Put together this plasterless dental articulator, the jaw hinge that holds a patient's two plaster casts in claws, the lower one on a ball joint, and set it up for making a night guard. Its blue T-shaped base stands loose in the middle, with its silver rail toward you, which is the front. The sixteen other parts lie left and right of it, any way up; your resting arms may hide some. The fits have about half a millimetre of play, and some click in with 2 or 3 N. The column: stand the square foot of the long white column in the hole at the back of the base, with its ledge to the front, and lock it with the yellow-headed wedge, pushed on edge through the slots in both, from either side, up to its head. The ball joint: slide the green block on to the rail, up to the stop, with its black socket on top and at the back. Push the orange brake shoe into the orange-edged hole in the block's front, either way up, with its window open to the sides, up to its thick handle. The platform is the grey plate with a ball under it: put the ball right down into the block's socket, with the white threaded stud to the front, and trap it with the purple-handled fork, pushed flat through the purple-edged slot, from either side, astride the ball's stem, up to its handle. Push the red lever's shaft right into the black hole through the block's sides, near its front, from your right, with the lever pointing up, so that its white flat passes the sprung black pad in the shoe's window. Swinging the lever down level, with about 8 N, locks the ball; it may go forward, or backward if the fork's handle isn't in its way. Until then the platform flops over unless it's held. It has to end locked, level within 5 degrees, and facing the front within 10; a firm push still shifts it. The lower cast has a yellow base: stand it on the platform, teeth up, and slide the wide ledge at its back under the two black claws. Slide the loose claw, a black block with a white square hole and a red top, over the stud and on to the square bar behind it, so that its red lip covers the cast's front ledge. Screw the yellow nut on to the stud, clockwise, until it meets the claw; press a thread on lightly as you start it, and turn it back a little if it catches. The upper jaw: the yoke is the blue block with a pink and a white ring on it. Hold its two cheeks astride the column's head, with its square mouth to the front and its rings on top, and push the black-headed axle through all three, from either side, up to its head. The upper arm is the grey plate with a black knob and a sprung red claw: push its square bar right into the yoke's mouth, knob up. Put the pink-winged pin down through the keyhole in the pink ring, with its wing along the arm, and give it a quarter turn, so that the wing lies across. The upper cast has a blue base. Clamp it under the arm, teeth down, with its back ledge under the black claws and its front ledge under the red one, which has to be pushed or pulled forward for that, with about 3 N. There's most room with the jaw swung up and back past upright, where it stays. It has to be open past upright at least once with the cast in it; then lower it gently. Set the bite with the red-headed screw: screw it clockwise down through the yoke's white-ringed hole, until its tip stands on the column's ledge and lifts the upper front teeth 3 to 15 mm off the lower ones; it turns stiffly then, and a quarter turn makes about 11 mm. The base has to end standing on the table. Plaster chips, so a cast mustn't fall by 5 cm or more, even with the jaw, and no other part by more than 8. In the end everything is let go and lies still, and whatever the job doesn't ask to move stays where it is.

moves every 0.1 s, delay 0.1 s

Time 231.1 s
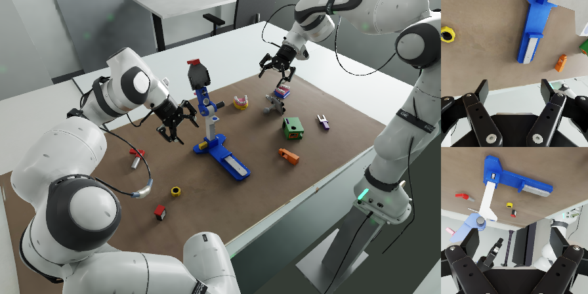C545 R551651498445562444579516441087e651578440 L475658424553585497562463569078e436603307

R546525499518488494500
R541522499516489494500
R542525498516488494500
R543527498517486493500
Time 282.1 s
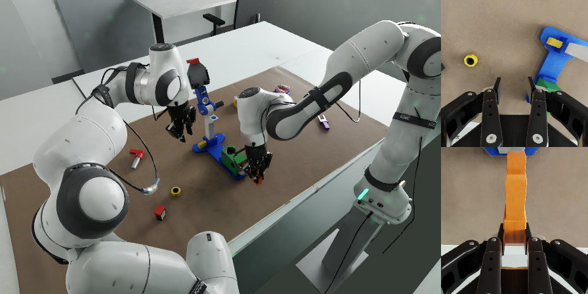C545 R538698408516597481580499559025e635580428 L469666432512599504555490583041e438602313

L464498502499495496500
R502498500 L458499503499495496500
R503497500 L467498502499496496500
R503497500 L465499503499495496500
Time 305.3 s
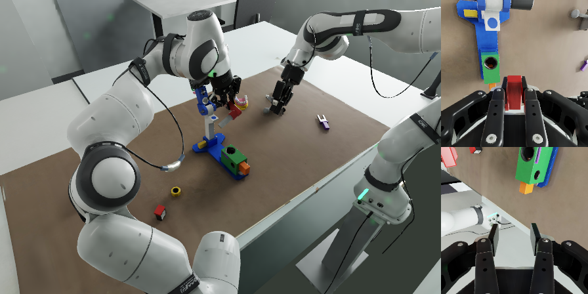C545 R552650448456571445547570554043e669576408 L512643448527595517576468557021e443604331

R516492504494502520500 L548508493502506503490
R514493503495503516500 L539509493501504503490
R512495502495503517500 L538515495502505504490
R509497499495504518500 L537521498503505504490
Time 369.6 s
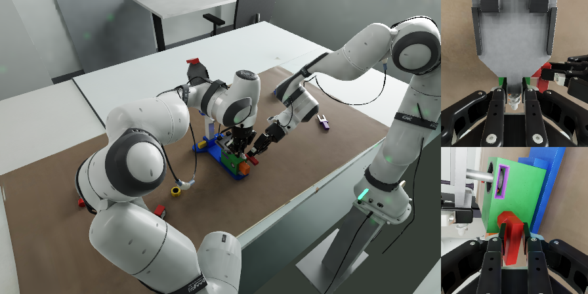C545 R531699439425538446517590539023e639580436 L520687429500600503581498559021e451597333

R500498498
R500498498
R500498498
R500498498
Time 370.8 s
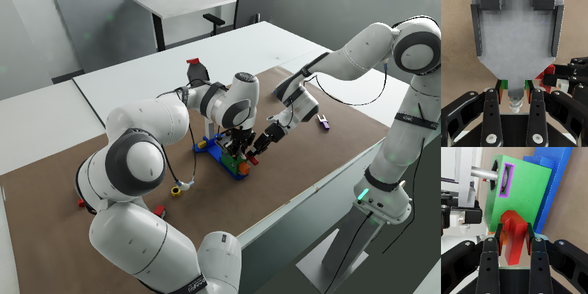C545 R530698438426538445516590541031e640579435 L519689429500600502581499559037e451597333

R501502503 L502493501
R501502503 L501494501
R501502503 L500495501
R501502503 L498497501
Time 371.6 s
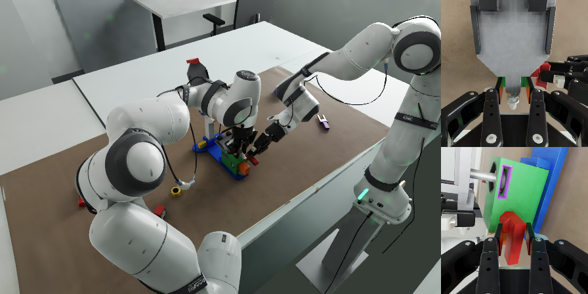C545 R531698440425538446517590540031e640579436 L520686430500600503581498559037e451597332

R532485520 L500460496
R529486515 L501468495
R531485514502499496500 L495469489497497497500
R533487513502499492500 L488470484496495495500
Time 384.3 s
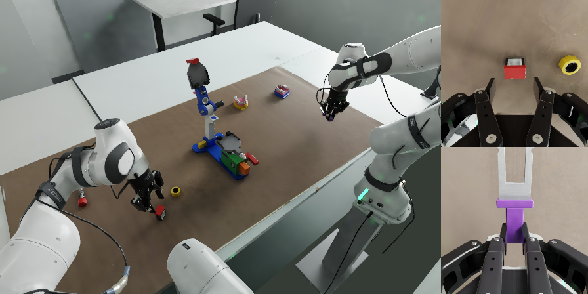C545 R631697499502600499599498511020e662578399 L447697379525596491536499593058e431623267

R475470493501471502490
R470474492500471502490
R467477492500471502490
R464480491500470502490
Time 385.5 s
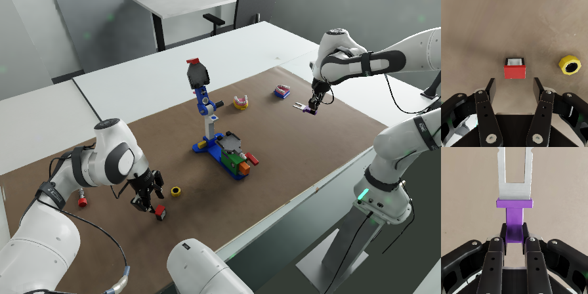C545 R604680488501600502560497580020e672580395 L447697379525596491536499593058e431623267

R456505491498478501490
R453506491498476501490
R459505494498480501490
R454506491499479501490
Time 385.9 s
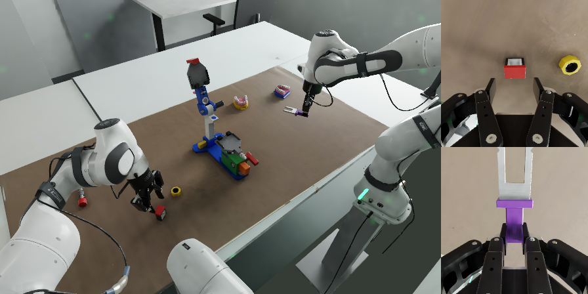C545 R594680484502600502542498591020e671578399 L447697379525596491536499593058e431623267

R451507490499477501490
R457507492499480502490
R454509490499478502490
R451510489499476502490
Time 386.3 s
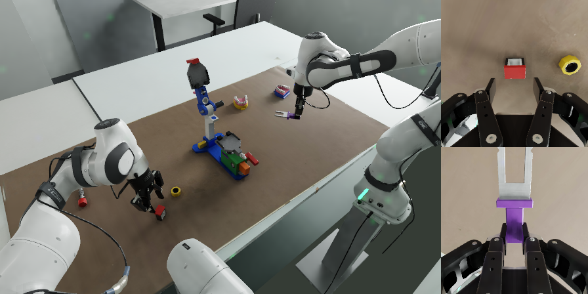C545 R584681480502600502525498597020e668577404 L447697379525596491536499593058e431623267

R457509492499480501490
R453511489499479501490
R450512488499476501490
R457511490499480502490
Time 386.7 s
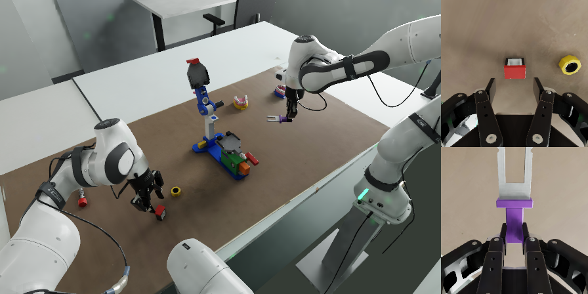C545 R575682477502600502506498600020e665576409 L447697379525596491536499593058e431623267

R454513488498478502490
R451515486498476501490
R459513490498480501490
R456515487498479501490
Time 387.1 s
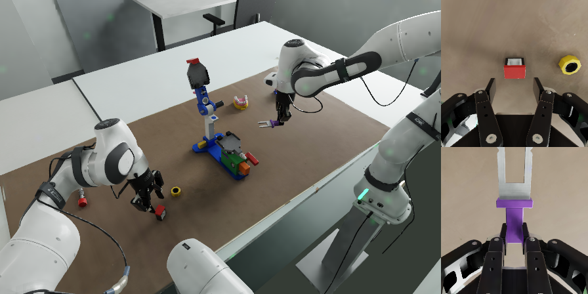C545 R565684473502600502487498599020e660575414 L447697379525596491536499593058e431623267

R453517486498476502490
R451519483498473502490
R451521482498473502490
R459519485498478501490
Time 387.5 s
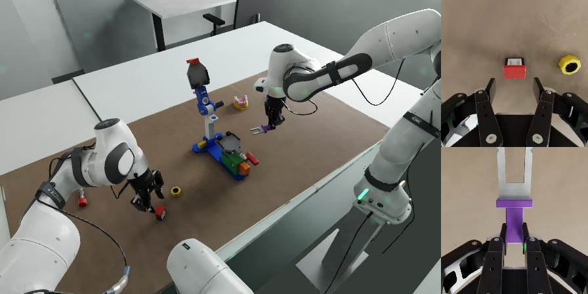C545 R556686469501600502466498594020e655575419 L447697380525596491536499593058e431623267

R464518487498481501490
R468517489498483502490
R470515490499484502490
R472515490499486502490
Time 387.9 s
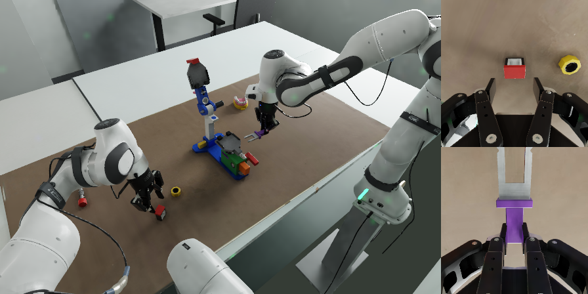C545 R549689466502600502452499588020e650576423 L447697380525596491536499593058e431623267

R477512491499489502490
R478512491498492502490
R480512492498494502490
R479513492499495502490
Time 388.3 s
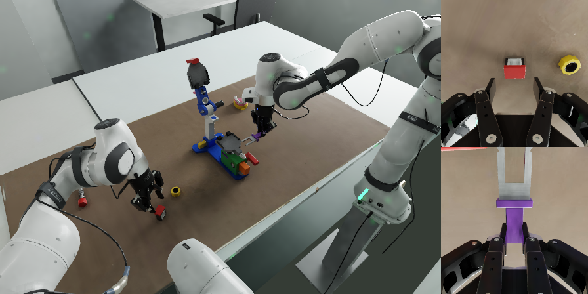C545 R546691465501600502445499583020e647576425 L447697380525596491536499593058e431623267

R479513491499496502490
R478514491498496502490
R480513492498497502490
R482511493499498502490
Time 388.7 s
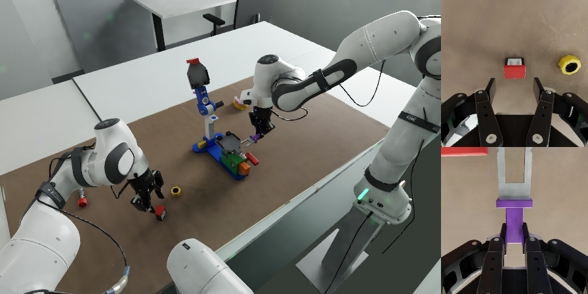C545 R544693464501600502443499582020e646577426 L447697379525596491536499593058e431623267

R484510494
R485509494
R486508494
R486508494
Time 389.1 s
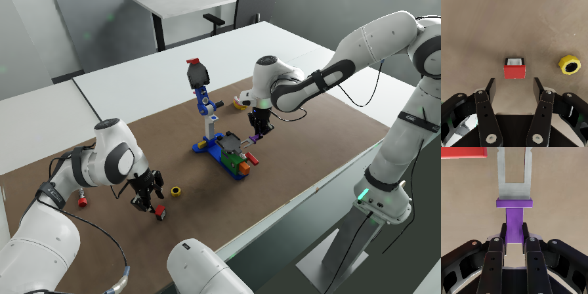C545 R543693464501600502442499582020e645577427 L447697379525596491536499593058e431623267

R488507495
R491506497
R495503499
hold
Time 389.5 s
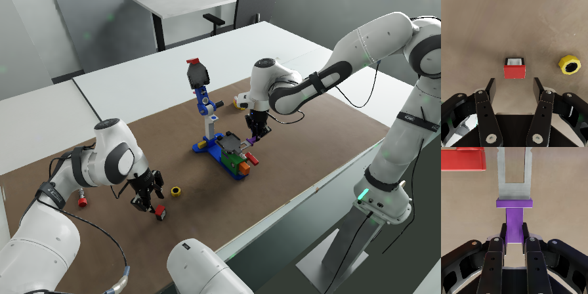C545 R540695462500600501441499581020e643578429 L447697379525596491536499593058e431623267

hold
R502498501
R503498501
R503498501
R503498501
R503498501
R503498501
R503498501
R503498500
R502499499
R500499498
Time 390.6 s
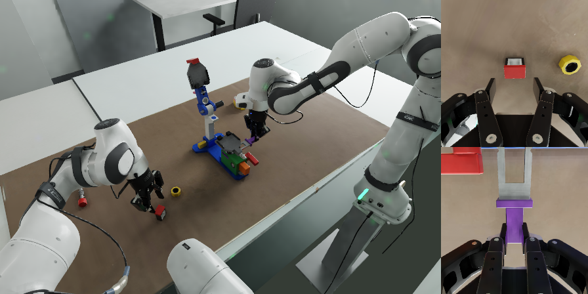C545 R539695462499600501441499581020e642578429 L447697379525596491536499593058e431623267

R499500497
R498500495
R497500494
R495500494
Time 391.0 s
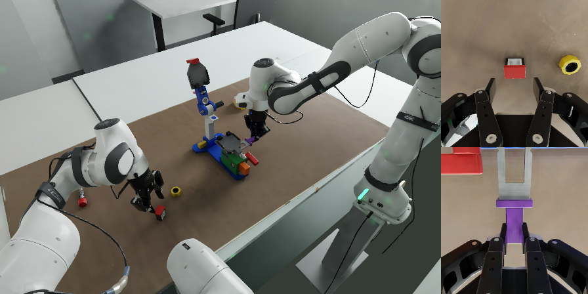C545 R539695462499600501442498581020e642578429 L447697379525596491536499593058e431623267

R495500494
R495500495
R495501495
R494501495
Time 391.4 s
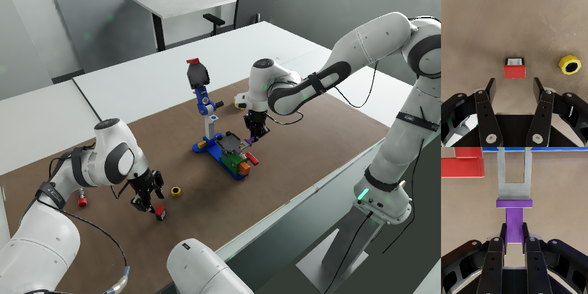C545 R538695461499600502442498581020e642578429 L447697379525596491536499593058e431623267

R494501495
R493501494
R493502494
R493502494
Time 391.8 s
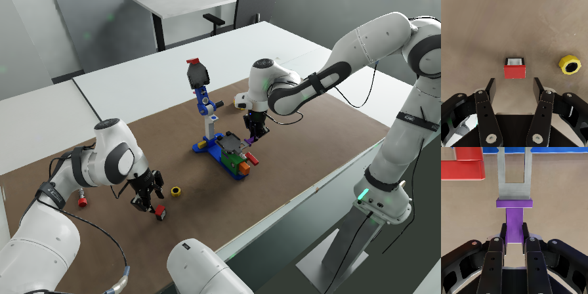C545 R538695461499600502442498581020e642578429 L447697379525596491536499593058e431623267

R494503495
R494503495
R495503496
R495503496
R495503497
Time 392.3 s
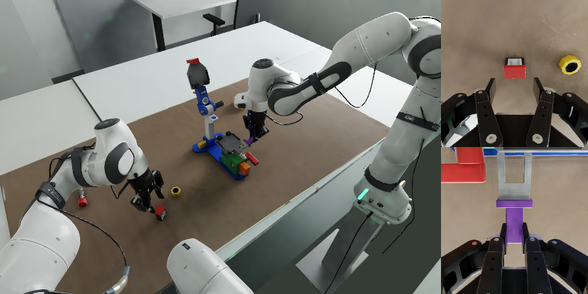C545 R537694460499600502442497581020e642578429 L447697379525596491536499593058e431623267

R496504498
R497503499
R499502500
hold
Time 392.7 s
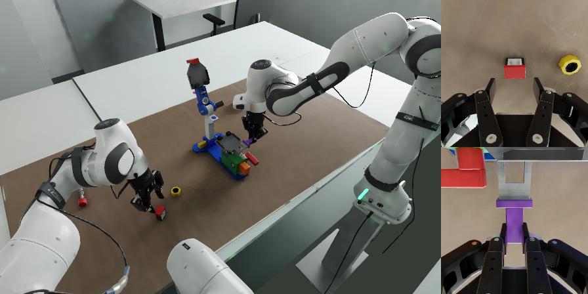C545 R536695459499600501441499581020e641578430 L447697379525596491536499593058e431623267

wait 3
R500500499
R498500498
R495500496
R492500494
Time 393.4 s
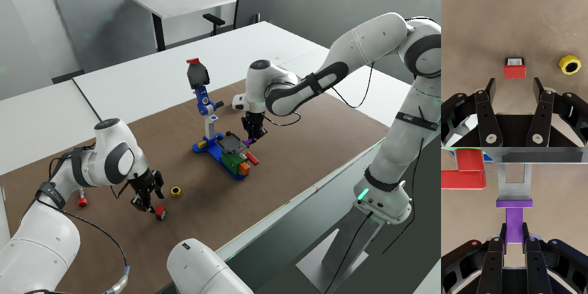C545 R536695459500600501442499581020e640579430 L447697379525596491536499593058e431623267

R490500492
R488501490
R486501489
R485501488
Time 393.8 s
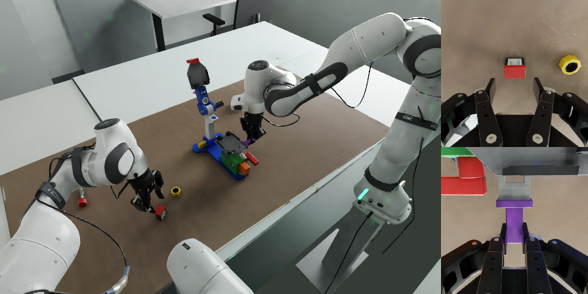C545 R534695458500600502442498581020e639579430 L447697379525596491536499593058e431623267

R485501488
R485501488
R489501491
R490501492
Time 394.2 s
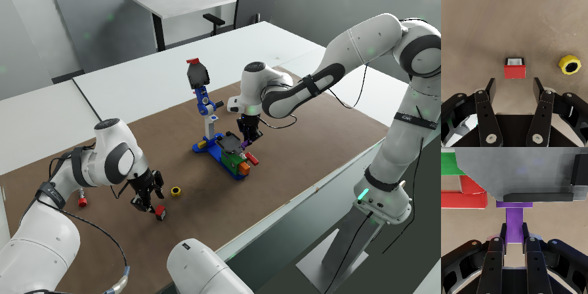C545 R531695456500600502442498581020e637580431 L447697379525596491536499593058e431623267

R490501492
R490501492
R491501493
R491501492
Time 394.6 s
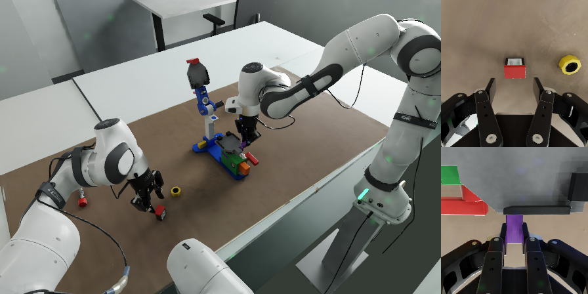C545 R529695454500600502442499581020e636580432 L447697379525596491536499593058e431623267

R491501492
R490501492
R490501492
R491501492
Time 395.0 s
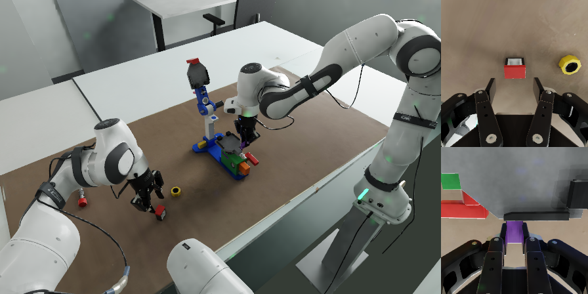C545 R528695454500600502442499581020e635580432 L447697379525596491536499593058e431623267

R492501494
R494501495
R496501496
R497500497
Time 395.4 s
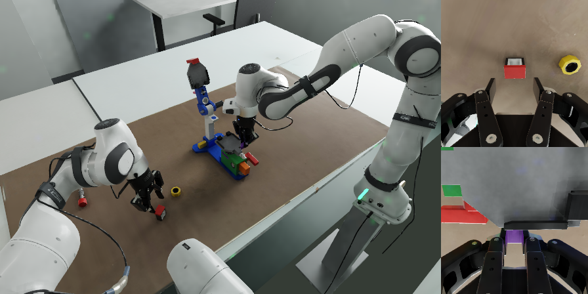C545 R527695453500600502442499581020e634581433 L447697379525596491536499593058e431623267

R497500497
R497500497
R498500497
R498500498
hold
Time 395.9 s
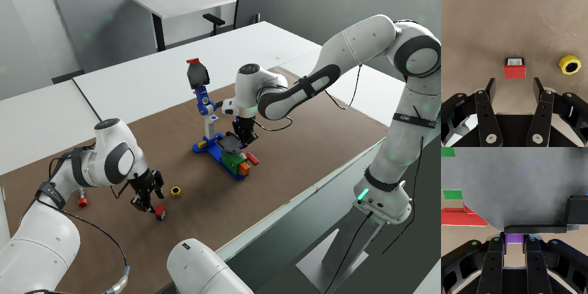C545 R526695452500600501442499581020e634581433 L447697379525596491536499593058e431623267

hold
hold
hold
R501500500500500500514
R501500500500500500512
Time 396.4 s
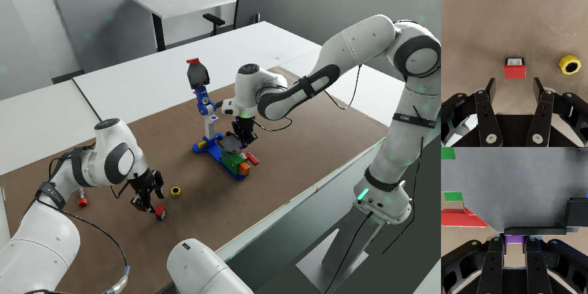C545 R526695452500600501442499581020e634581433 L447697379525596491536499593058e431623267

R501500500500500500512
R501500500500500500507
R501500502
R501500504
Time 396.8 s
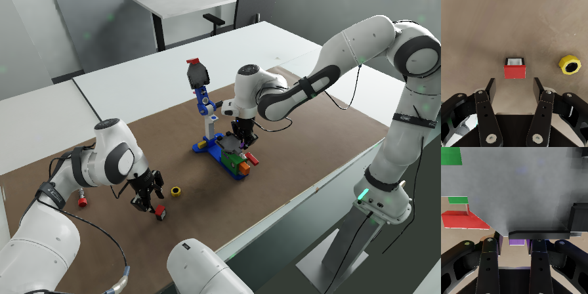C545 R526695451500600501441499581032e634581433 L447697379525596491536499593058e431623267

R501500504
R501500503
hold
hold
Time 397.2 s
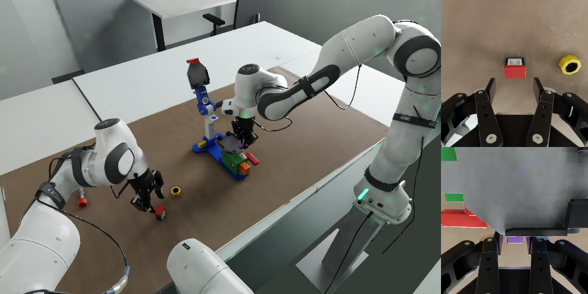C545 R526695452500600501442499581032e634581433 L447697379525596491536499593058e431623267

hold
R501493500
R501485500
R501471500
R502458500
R514450509499499500500
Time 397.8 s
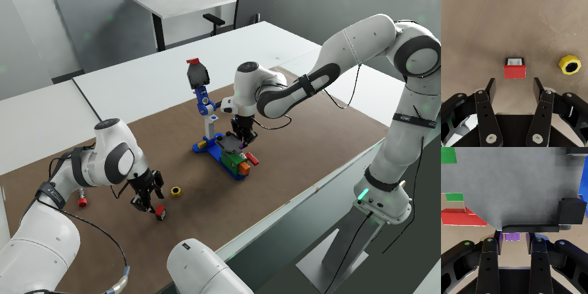C545 R525692453500600502442498581032e634581432 L447697379525596491536499593058e431623267

R525449518
R535450531498492501500
R540452541498487501500
R537461542498486501500
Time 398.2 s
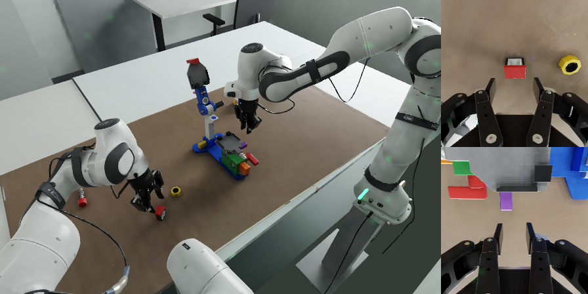C545 R528680458500600503441498581032e639579430 L447697379525596491536499593058e431623267

R533469538498486501500
R527476533498487501500
R519486519497490501500
R515488520497490501500
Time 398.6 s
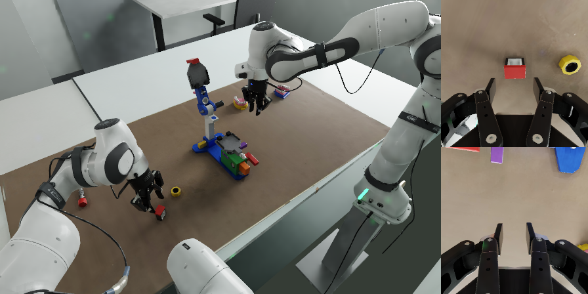C545 R538668474500600504430497572032e646577427 L447697379525596491536499593058e431623267

R514487524497488501500
R515484532497487501500
R512486524497490501500
R510487527497490501500
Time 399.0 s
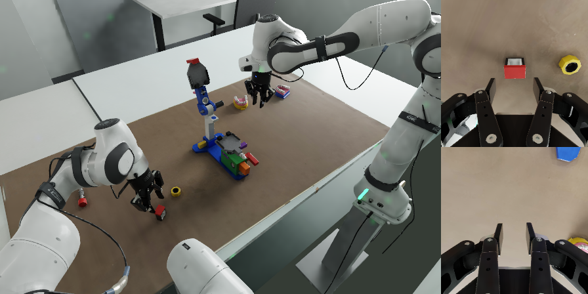C545 R542665484500600504424498565032e647576428 L447697379525596491536499593058e431623267

R507490529497489501500
R507491535497487501500
R504494527497490500500
R502497530496490500540
